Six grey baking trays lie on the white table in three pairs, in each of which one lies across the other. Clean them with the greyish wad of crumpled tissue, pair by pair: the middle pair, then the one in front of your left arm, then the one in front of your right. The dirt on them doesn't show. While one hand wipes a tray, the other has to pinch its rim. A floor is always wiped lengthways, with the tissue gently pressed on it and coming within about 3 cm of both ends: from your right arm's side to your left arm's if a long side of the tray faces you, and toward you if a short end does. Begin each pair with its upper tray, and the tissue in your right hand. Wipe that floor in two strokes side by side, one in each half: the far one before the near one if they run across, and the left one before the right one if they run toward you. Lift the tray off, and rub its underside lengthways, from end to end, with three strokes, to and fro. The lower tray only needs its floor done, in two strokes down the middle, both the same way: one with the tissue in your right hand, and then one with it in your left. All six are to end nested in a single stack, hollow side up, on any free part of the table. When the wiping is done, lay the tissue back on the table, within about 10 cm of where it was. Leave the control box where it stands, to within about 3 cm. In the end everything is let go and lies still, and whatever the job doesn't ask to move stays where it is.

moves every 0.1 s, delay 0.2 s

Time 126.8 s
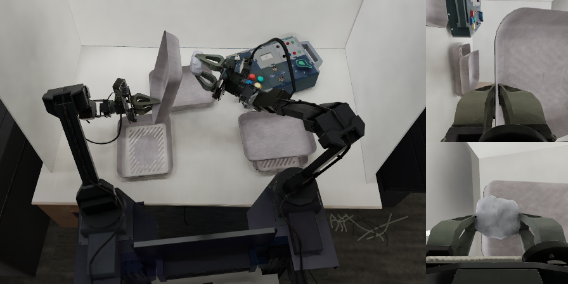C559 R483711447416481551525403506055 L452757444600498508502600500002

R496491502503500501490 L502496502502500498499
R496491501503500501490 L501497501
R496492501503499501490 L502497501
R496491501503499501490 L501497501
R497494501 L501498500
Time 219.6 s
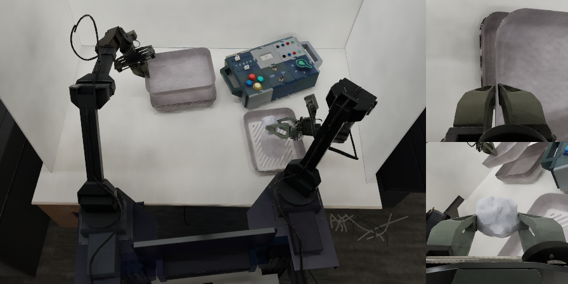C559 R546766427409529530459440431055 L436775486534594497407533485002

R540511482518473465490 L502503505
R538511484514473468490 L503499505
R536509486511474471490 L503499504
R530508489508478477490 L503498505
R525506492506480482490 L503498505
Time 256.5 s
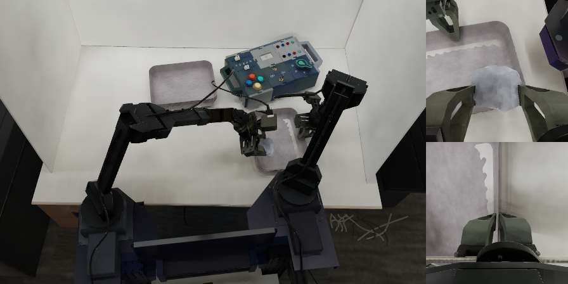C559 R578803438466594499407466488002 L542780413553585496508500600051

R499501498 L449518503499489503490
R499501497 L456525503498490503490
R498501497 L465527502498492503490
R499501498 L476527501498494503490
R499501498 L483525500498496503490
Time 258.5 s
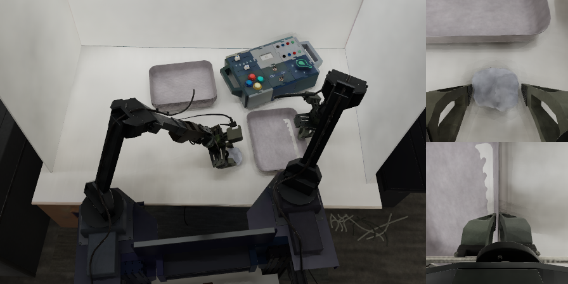C559 R578803438466594499407466488002 L516800415551586507489498599067

R499501498 L497506497
R498501497 L497503499
R498501498 L499501499
R498501497
R498500497
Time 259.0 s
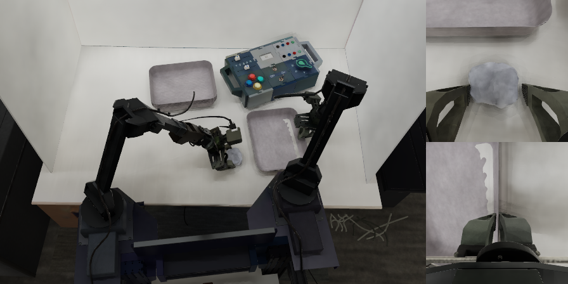C559 R578803438466594499407466488002 L515802414550586506489500599068

R498501498
R498501497
R498501498
R499501498
R498501498
R498501497
R498501497
R498501497
R498501498
R498501498
R498493498
R498485497
R498466498 L495497499
R500449502 L489494499
R487448499501507499499 L484487500
R476453497502512498499 L483479502
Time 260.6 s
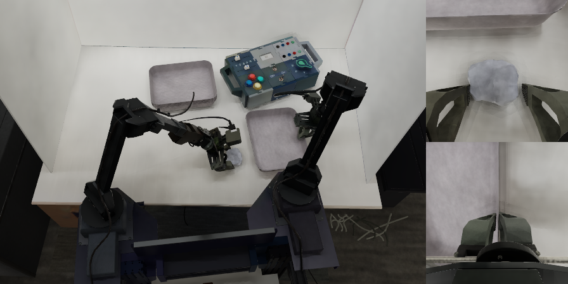C559 R577797435465593496407465488002 L513803414549587505489500599068

R457461492502519499499 L486469502
R445466487502524499499 L490461502
R445471488502524500499 L482460502501501499500
R450475490503521500499 L471464502500501500500
R455478490503520500499 L450472505499499501500
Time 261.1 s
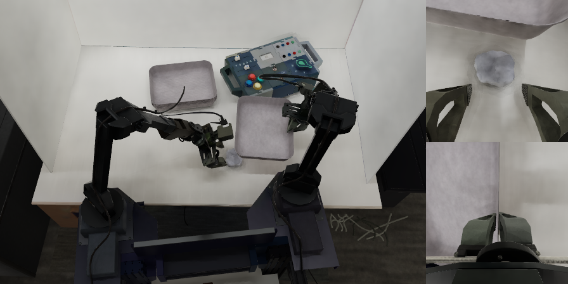C559 R564781431467594503406467510002 L507795413549587505488501599068

R455478490503519500499 L435477505499497501500
R456478492503518499499 L426480506499494500500
R458479492502517499499 L423481505499493499500
R460480493503516499499 L423482504499490499500
R462480493503515499499 L423483504500488499500
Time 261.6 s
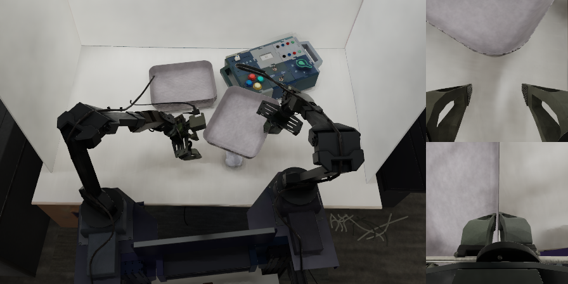C559 R541771424472595514415469543002 L482782414548588504485504599068

R461481495503515500499 L424483503501486499500
R460480498503514500499 L424484502501484499500
R453478513504516500499 L430485502502484500500
R447478525504518500499 L436487502502484500500
R442484542504520500499 L449490501502488500500
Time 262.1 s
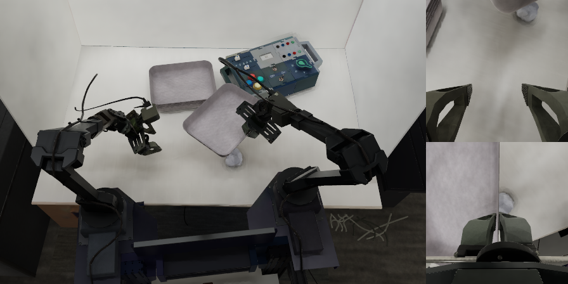C559 R527767418479596519428472563002 L450775416548587514467503594068

R438487556505521500499 L458493501501490501500
R438490566505520501499 L473495500501493500500
R440492570504519501499 L483497502501496500500
R442493572504519501499 L492499501
R442493572504519501499 L497500501
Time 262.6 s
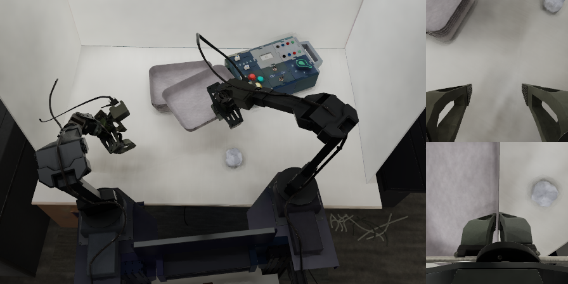C559 R502763436491596527453472584002 L427770416543586526449500586068

R446492568504517501499
R448491563504516502499 L499500502
R458500553504513502499 L499500502
R466510544504511502499
R477518530504507502499 L499500502
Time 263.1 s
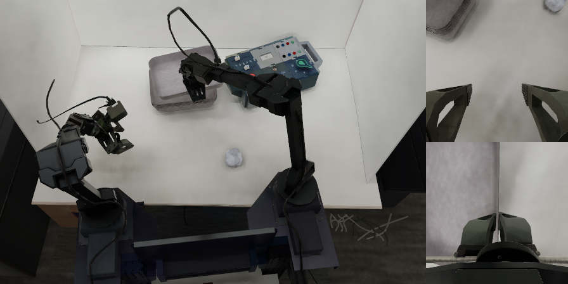C559 R480766461500596529477472593002 L426770416543586526448500586068

R485520521505504502499
R491512515505502502499
R493503512505501503499 L499499502
R495494510504501503499
R496490509504500502499
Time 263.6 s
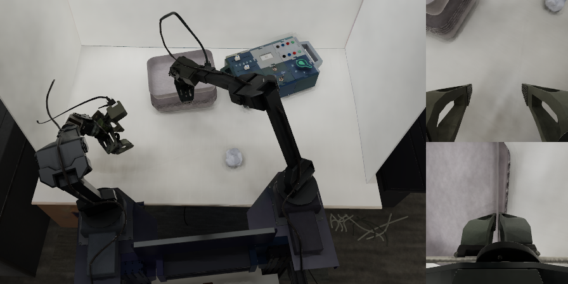C559 R473779469503596529484472595002 L426770416543586526448500586068

R497488508503501502499
R498488508503501502499
R497486508504501502499
R496486508504501502499
R497487508503500502499
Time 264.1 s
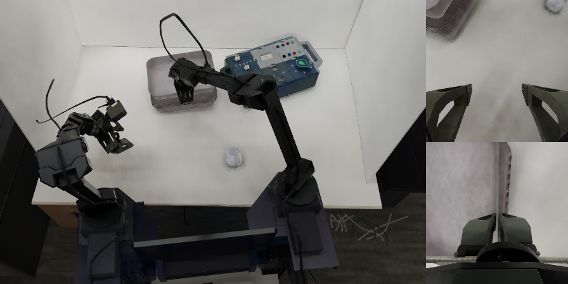C559 R473781469503596529485471595002 L426770416543586526448500586068

R497488506503500502499
R498491504
R499492503
R499492503
R500494502
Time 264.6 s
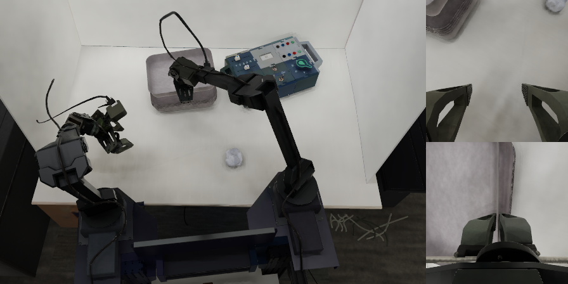C559 R472779471502595531485469594002 L426770416543586526448500586068

R500497501
hold
hold
hold
hold
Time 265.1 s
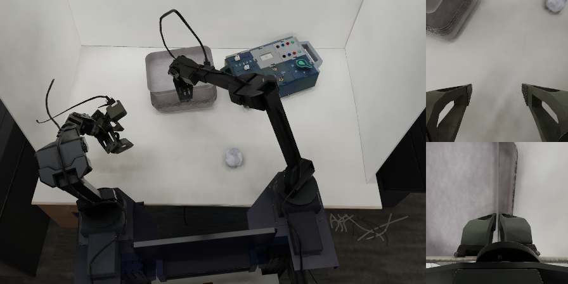C559 R472778471502595532486468594002 L426770416543586526448500586068

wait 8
R501507498499500501499
R501510498498501501499
R501519496497501501499
R504526494496501501499
R503531493496500500499
R504534494496500498499
R503531494497500498499
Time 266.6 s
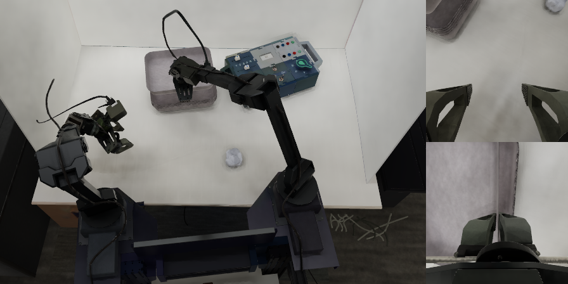C559 R471779471498595532488467594002 L426770416543586526448500586068

R505528493497500498499
R505522494497500498499
R505519494497500497499
R504517493497500497514
R505516494497500497514
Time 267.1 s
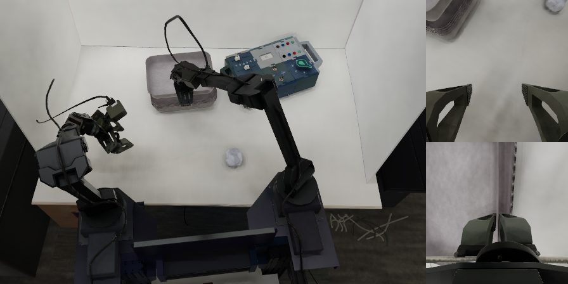C559 R471785471497595532488468594002 L426770416543586526448500586068

R505516494497500497510
R505515495497500497500
R503512495
R503508497
R502505498
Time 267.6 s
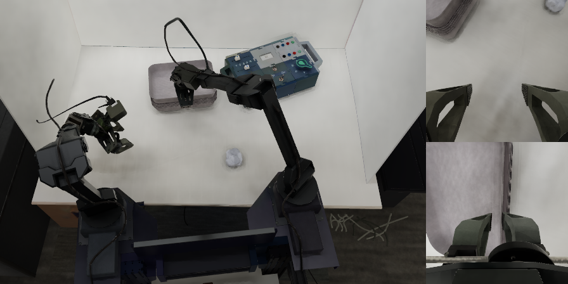C559 R471787471499595530488470595015 L426770416543586526448500586068

R501499498
R502494497
R501486496
R501479497
R498475498
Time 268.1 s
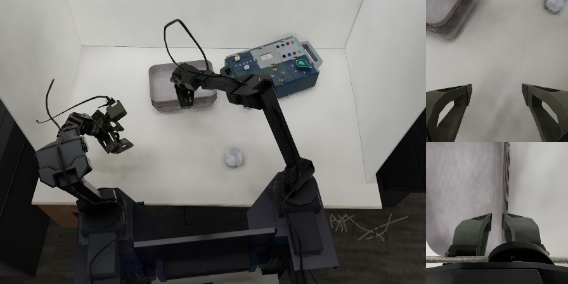C559 R472788470500596529488471595015 L426770416543586526448500586068

R497477500
R496484500502499502485
R495489500502499502485
R495494499502499502500
R496499498
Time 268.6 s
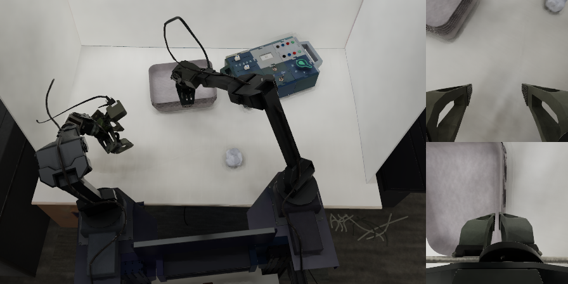C559 R474784469502596528488473595005 L426770416543586526448500586068

R496503498
R496507498
R496508498
R496509498
R497508497
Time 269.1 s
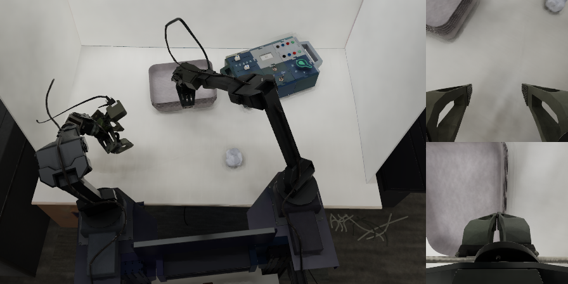C559 R473786469500595530488471595000 L426770416543586526448500586068

R498505497
R498497496499500500520
R498489496499500500520
R499477493499500500515
R499466492
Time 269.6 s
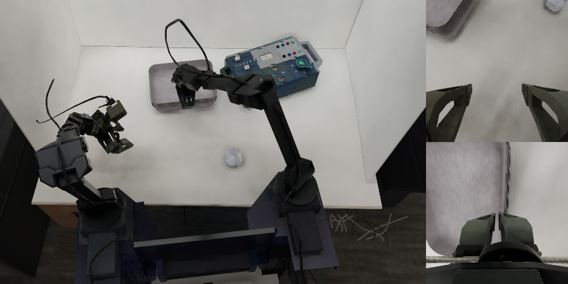C559 R473787470500595531488470594010 L426770416543586526448500586068

R504470484497501498540
R510479476496501496540
R521494459494503492536
R530504446492505489517
R536510437491505485506
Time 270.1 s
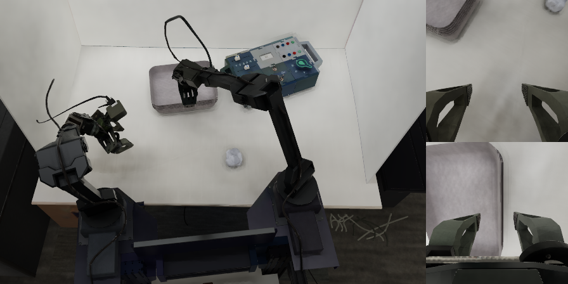C559 R478781464506597525489476596057 L426770416543586526448500586068

R539511435492504483500
R541513434492503481500
R541513434493502480500
R539513440494500480500
R535511445496499481500
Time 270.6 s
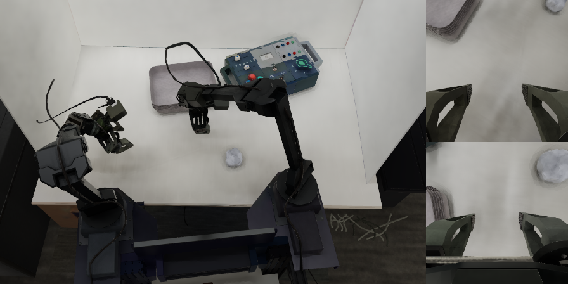C559 R495786437532594511493491599068 L426770416543586526448500586068

R529509456497498484500
R524507463498497486500
R518505474499498489500
R514505481499498491500
R509504489499499494500
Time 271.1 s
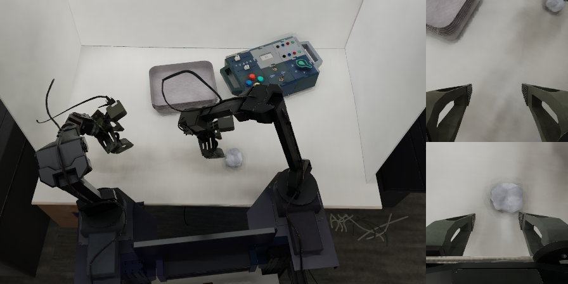C559 R507790417553584507490498599068 L426770416543586526448500586068

R507503493499500496500
R505503496
R504502496
R504502496
R504503496
R502502497
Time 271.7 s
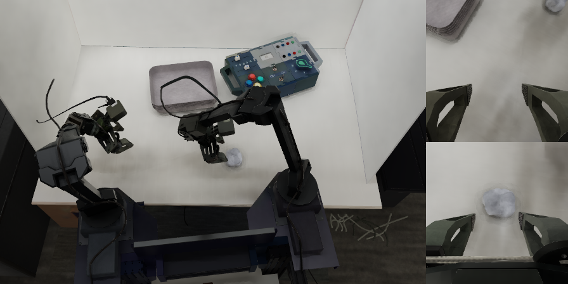C559 R509791414557582508488499599068 L426770416543586526448500586068

R501501498
hold
hold
hold
hold
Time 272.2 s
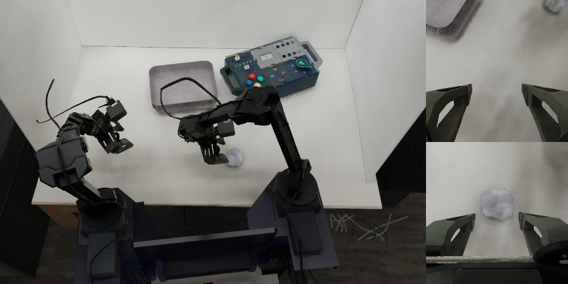C559 R510791414558581507489499599068 L426770416543586526448500586068

hold
R501506501
R502513500
R503522500
R504527501
R510524502
R515519503
R519511504
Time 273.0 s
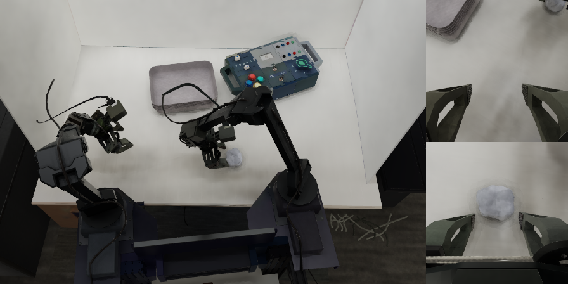C559 R511799413559581507488499599068 L426770416543586526448500586068

R521506505
R519503504
R515501505
R508499504
R503498504
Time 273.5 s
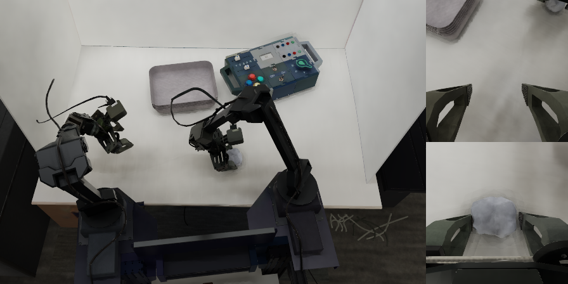C559 R518803413559580507488500599068 L426770416543586526448500586068

R500497503501500502462
R500497503501500502462
R500498503501500501475
R501499502500500500475
R500499500500500500475
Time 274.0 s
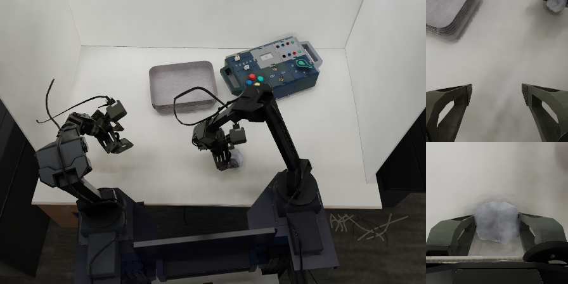C559 R520803414558581508488499599056 L426770416543586526448500586068

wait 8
R503494500
R504487501
R511472502
R515461502
R526465508499499499490
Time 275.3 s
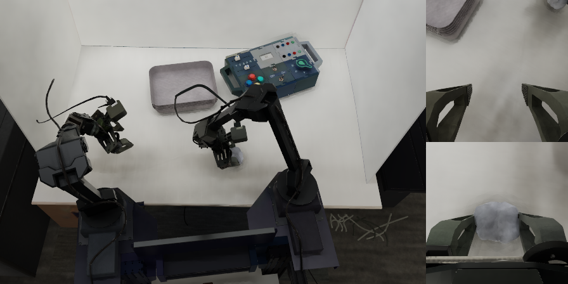C559 R521800414558581508488499599056 L426770416543586526448500586068

R535476512
R552490521498500498490
R563499526
R571504530498502499490
R572505531498503500490
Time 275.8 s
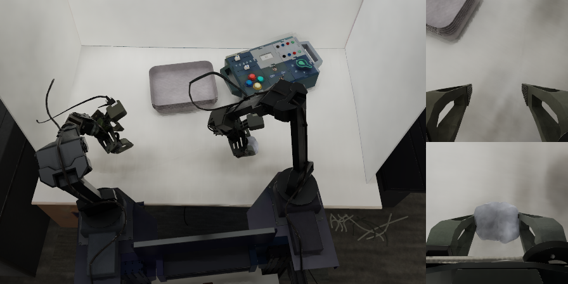C559 R533788418559581507487501599056 L426770416543586526448500586068

R574505531499505501490
R573505531500506502490
R574505530501505501490
R573505531502504501490
R567504530
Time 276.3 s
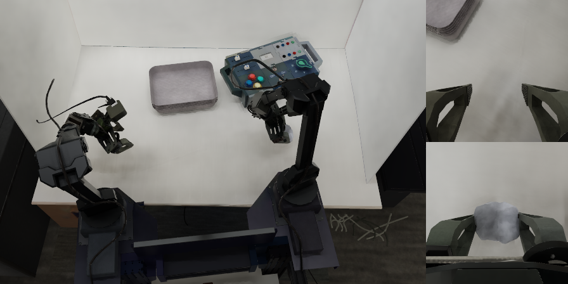C559 R568790432558582500496503600056 L426770416543586526448500586068

R561505530502500500490
R549507525
R540509522502497499490
R526513517501497499490
R516517513501497499490
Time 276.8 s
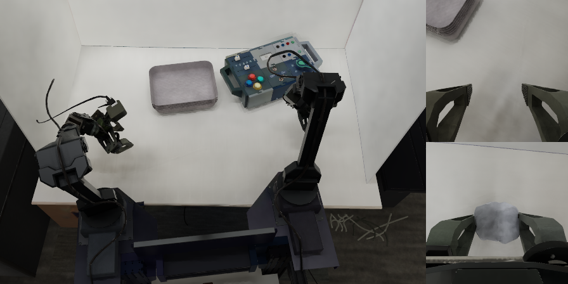C559 R595792442557582499500501600056 L426770416543586526448500586068

R507521510
R504522508
R502520506
R501517505
R500511505
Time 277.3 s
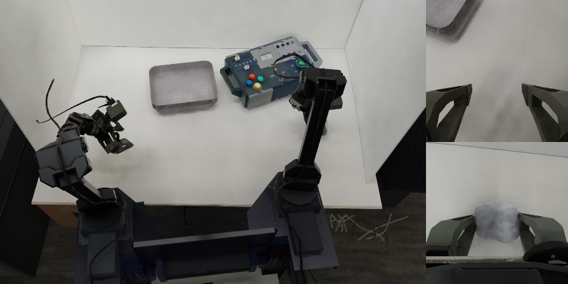C559 R601799445558582501497501600056 L426770416543586526448500586068

R500506505
R500503505501499501514
R500503505501500501514
R500502504500500500511
R500502505
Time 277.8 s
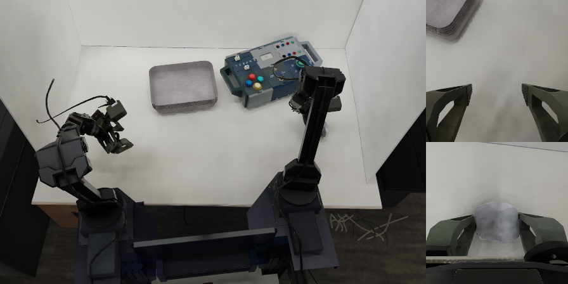C559 R601802445557582502497500600062 L426770416543586526448500586068

R499502503
R500502501
hold
hold
hold
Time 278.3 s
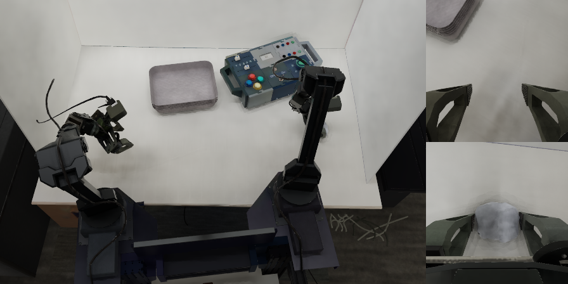C559 R601802446558582501497500600068 L426770416543586526448500586068

R493497501
R487494499
R480486499
R477478500
R477463498500498499500
R479451496
R481450495
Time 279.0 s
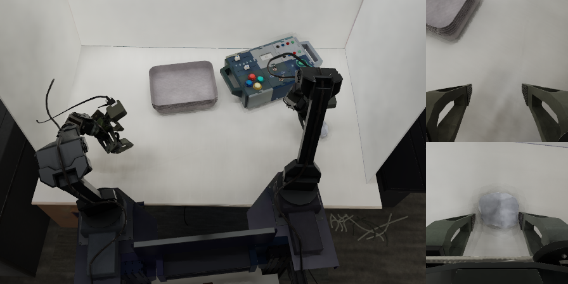C559 R595797446558582501497500600068 L426770416543586526448500586068

R483454495
R488466496500501501500
R491476499
R495487500
R496492502
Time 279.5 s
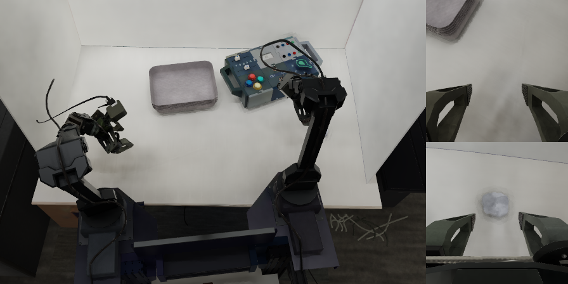C559 R589780445558581501497501600068 L426770416543586526448500586068

R497496502
R497496503
R498496503
R498496503
R499498502
R499498501
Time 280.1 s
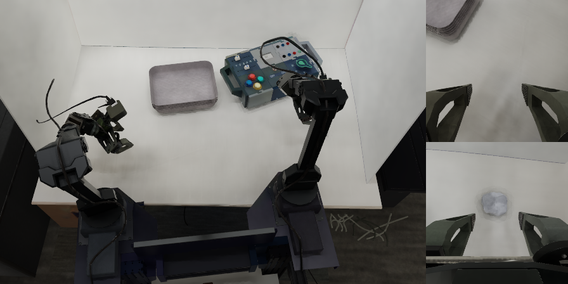C559 R588778444558581500498501600068 L426770416543586526448500586068

hold
hold
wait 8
R494498501501498500500
R488496502501496500500
R471490505503490501500
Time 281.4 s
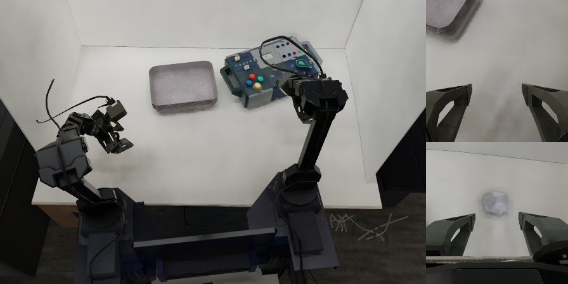C559 R588777445558582501497501600068 L426770416543586526448500586068

R458487505504485501500
R449485505504482501500
R447486504504481501500
R457488503503485501500
R465491502503488501500
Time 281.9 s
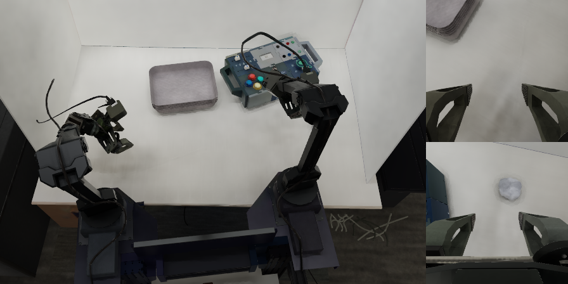C559 R572771449555582518478493597068 L426770416543586526448500586068

R477494501502493501500
R485496500501495501500
R493499500
R498500500
hold
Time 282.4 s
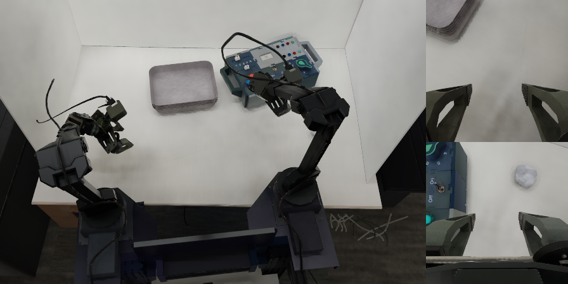C559 R559767451550582529464489593068 L426770416543586526448500586068

hold
hold
hold
hold
hold
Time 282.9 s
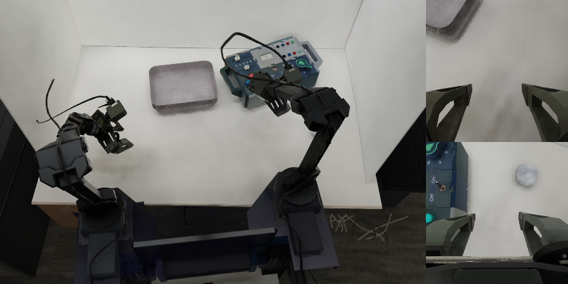C559 R559767451549582529463489592068 L426770416543586526448500586068

hold
hold
hold
hold
hold
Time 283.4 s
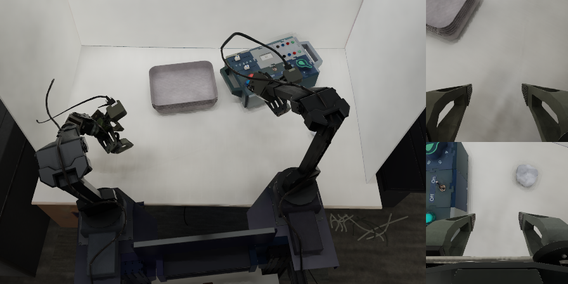C559 R559767451549582529463489592068 L426770416543586526448500586068

hold
hold
hold
hold
hold
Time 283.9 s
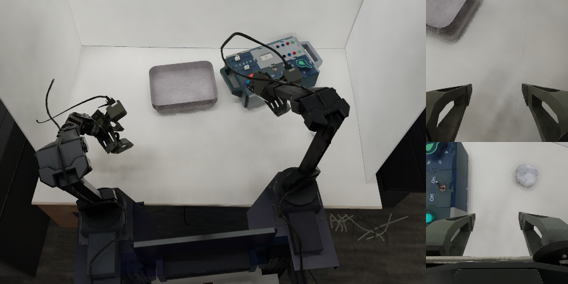C559 R559767451549582529463489592068 L426770416543586526448500586068

done
